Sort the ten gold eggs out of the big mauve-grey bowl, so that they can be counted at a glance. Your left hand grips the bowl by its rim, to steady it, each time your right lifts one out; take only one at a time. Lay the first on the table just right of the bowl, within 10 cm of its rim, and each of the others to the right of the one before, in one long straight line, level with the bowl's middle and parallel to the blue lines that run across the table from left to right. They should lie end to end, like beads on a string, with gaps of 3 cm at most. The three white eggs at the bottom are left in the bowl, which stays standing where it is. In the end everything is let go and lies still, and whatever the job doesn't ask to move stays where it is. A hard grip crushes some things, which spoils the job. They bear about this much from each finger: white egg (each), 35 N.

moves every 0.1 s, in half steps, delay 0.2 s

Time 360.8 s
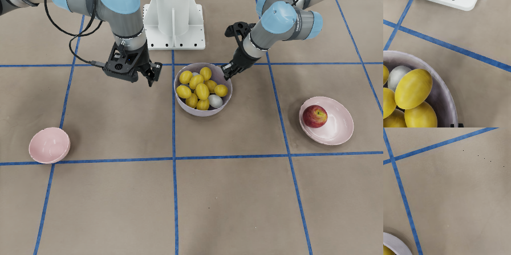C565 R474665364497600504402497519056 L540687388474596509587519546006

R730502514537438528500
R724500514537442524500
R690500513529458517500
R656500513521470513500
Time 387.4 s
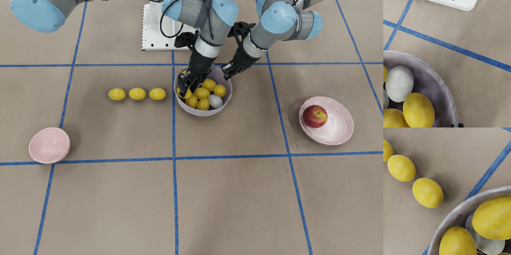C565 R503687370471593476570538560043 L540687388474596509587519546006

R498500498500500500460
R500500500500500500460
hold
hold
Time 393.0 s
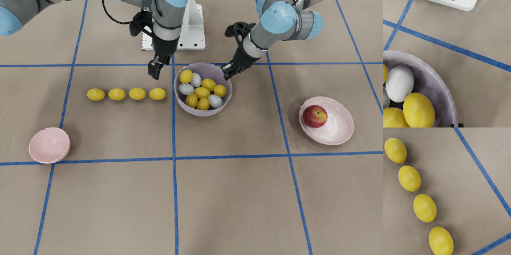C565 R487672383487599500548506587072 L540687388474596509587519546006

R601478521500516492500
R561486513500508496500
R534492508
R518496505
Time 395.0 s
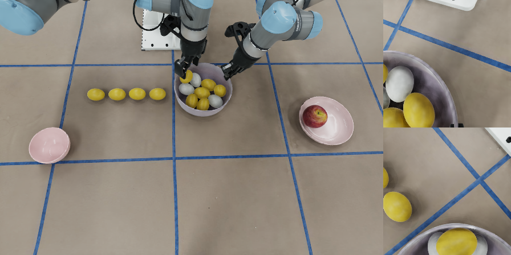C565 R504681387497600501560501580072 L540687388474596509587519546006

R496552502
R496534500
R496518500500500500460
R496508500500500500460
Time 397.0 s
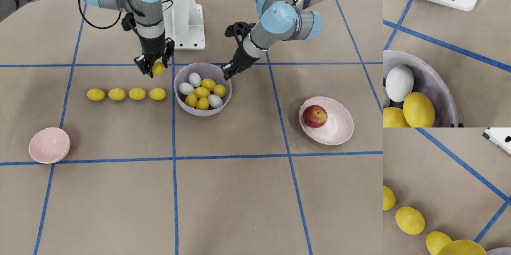C565 R471674382505600497579498561060 L540687388474596509587519546006

R268516461497576474490
R270522462497576472490
R270528462499572472490
R270532462501568472490
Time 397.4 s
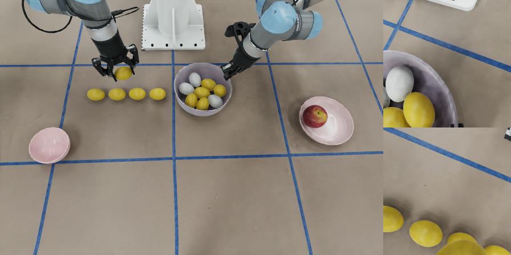C565 R443676377514599492594489534060 L540687388474596509587519546006

R281554464501562474490
R289578464503558476490
R341598475503544482490
R387612483503530486490
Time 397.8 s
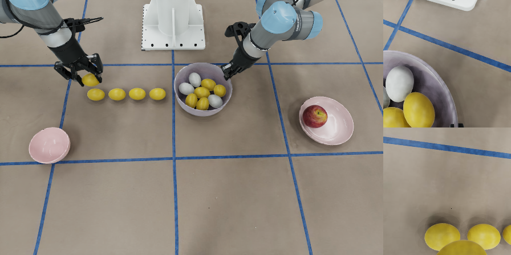C565 R417682372522597487597478507060 L540687388474596509587519546006

R432600491500518492490
R462584494500510496490
R482558497
R492536498
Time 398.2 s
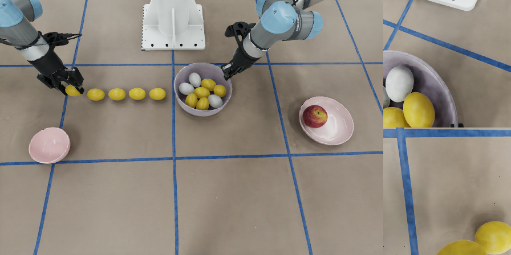C565 R404694370526595485596473495060 L540687388474596509587519546006

R498518498
R500508498
hold
hold
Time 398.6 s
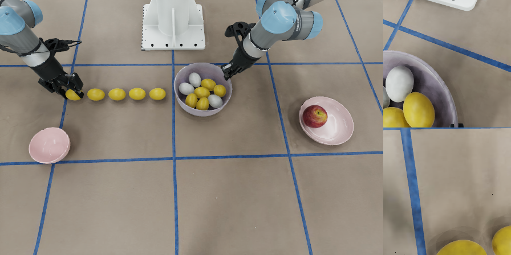C565 R402698370526595485596473493060 L540687388474596509587519546006

hold
hold
hold
R502500502500500500514
R502500502500500500509
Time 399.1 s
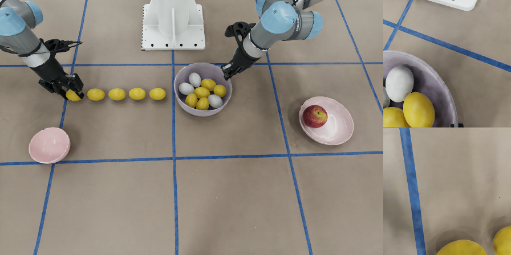C565 R402699370526595485596473493060 L540687388474596509587519546006

R502498502500500500509
R500498500500500500509
R498474502500500500509
R496452502
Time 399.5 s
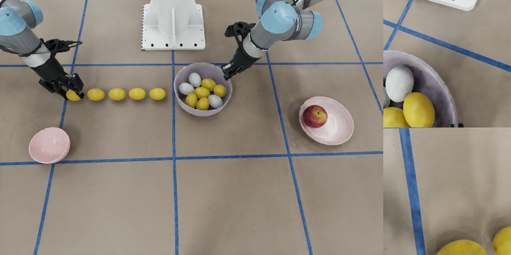C565 R403698370526595485596473493070 L540687388474596509587519546006

R522418505498488498500
R550392506496476498500
R604400509494454496500
R648418509490438494500
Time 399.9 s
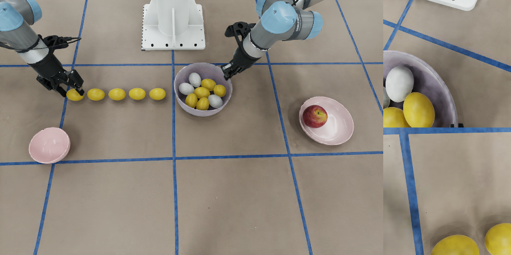C565 R404692370527595485596472496069 L540687388474596509587519546006

R684442508486422491486
R706460509482410489486
R718472512479400487486
R722480512475394485490
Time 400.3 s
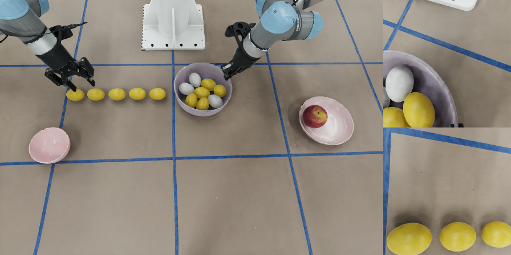C565 R426682371534593490591470528065 L540687388474596509587519546006

R724482512471390483500
R726484510467388478500
R726484510463388476500
R728484510459390474500
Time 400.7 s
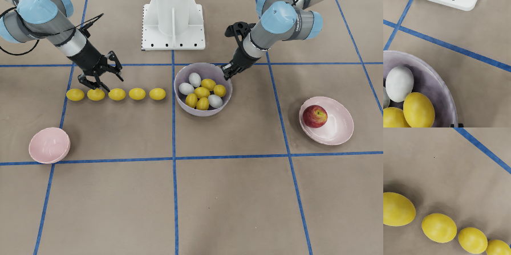C565 R449680373542591496571470563056 L540687388474596509587519546006

R728484510455394472500
R728484512455396472500
R728484512453402472500
R728484512453408472500
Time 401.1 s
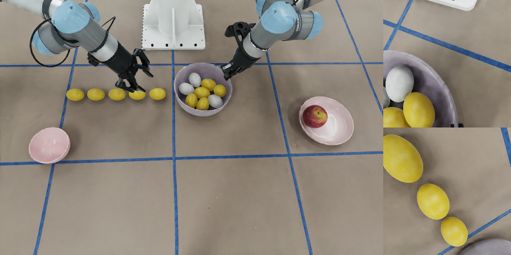C565 R477678374552585503532477592056 L540687388474596509587519546006

R722484510457418472500
R716484510461428474500
R680486508471446479500
R648488507479462485500
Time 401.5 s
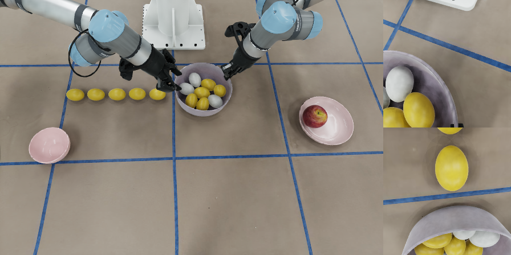C565 R504676375560580509493494600056 L540687388474596509587519546006

R598492506486478491500
R560496505492488496500
R532498501496494498500
R516500501
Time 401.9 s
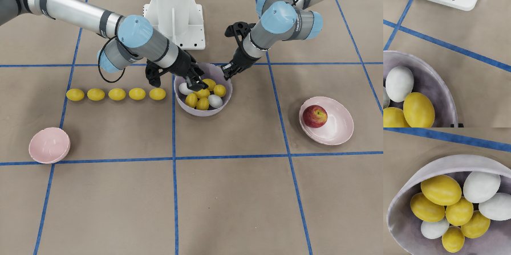C565 R520675376563577511479503598056 L540687388474596509587519546006

R508502500
R504502500
hold
hold
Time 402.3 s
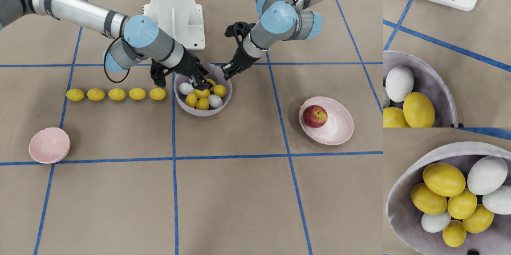C565 R522675376563577511477504597056 L540687388474596509587519546006

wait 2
R516518505498500500500
R534538508496500498500
R556562511494500498500
R571580513494500498500
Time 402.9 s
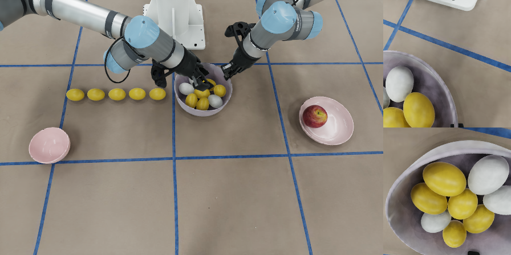C565 R524677376563577511477505597056 L540687388474596509587519546006

R569578513
R562572511
R552560508
R542550508
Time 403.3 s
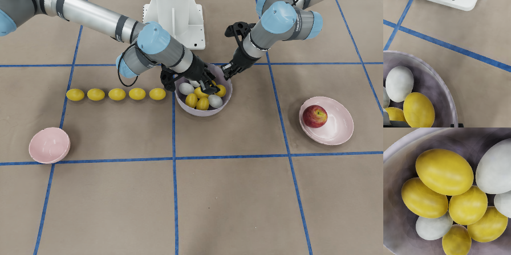C565 R531685377564576509477507597056 L540687388474596509587519546006

R530534505
R520522503
R510510502500500500460
R504504500500500500460
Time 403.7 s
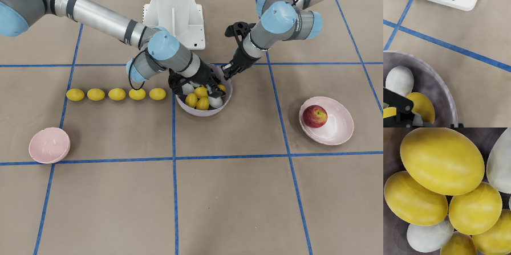C565 R536690378564576509477507597056 L540687388474596509587519546006

R500500500500500500460
hold
R500498500500500500460
R500498500500500500460
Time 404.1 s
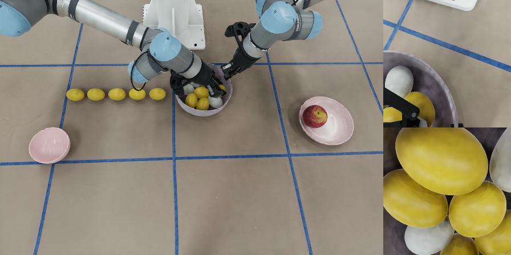C565 R536691378564576509477507597044 L540687388474596509587519546006

R500498500500500500460
R494480500
R488462497
R468424497500500502490
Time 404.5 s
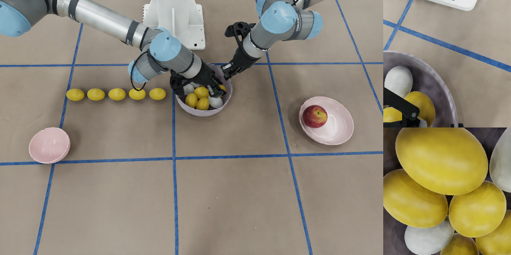C565 R536691378564576509477507597044 L540687388474596509587519546006

R450394492
R402390490495498514490
R360398488493498524490
R318428488490496536490
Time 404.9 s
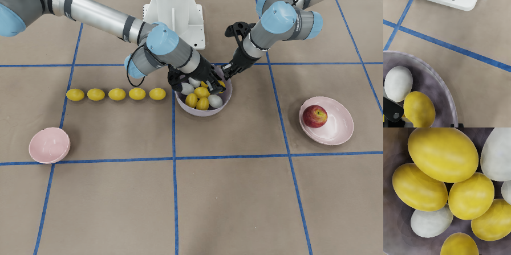C565 R533681378563577509477507597044 L540687388474596509587519546006

R292454489490494544490
R276476490488492549490
R268488489487490555490
R264496489487490559490
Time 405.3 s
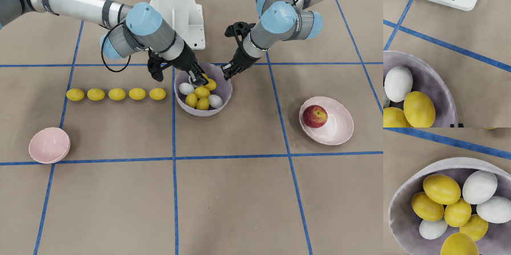C565 R511673377551586507474508596044 L540687388474596509587519546006

R260502489487488563490
R260506489489488566490
R260510489489486568490
R260512491491486570490
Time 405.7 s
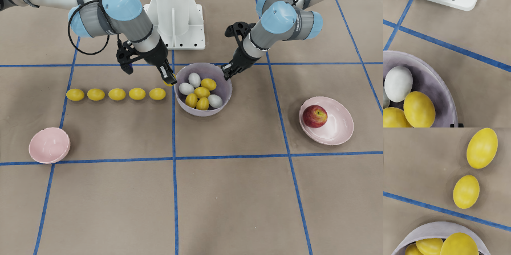C565 R484673376528596504468506594044 L540687388474596509587519546006

R260514491491486572490
R260514491491486572490
R260514489491486572490
R262514489493486570490
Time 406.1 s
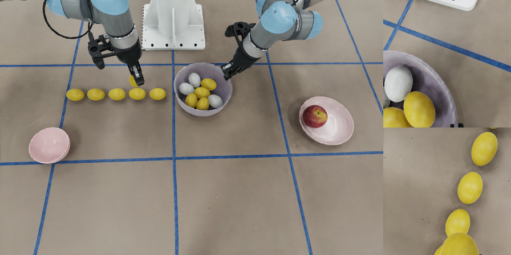C565 R455675375499600501462499592044 L540687388474596509587519546006

R262516491495486570490
R264516493495488566490
R264516493497488564490
R264516493497490562490
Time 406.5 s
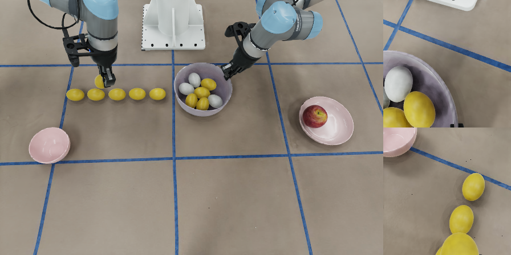C565 R427677373470595497458490590044 L540687388474596509587519546006

R266518493497490558490
R286546492500492552490
R304572493500492548490
R358590496500494534490
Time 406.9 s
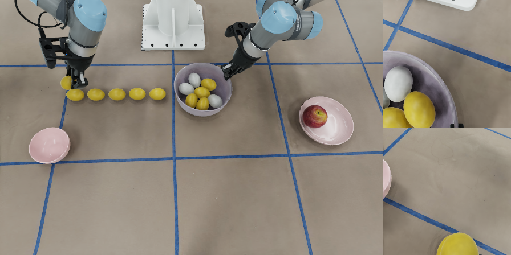C565 R399680372448585494458481589044 L540687388474596509587519546006

R404600498499496524490
R444588499499498512490
R470574501500500506490
R484550499
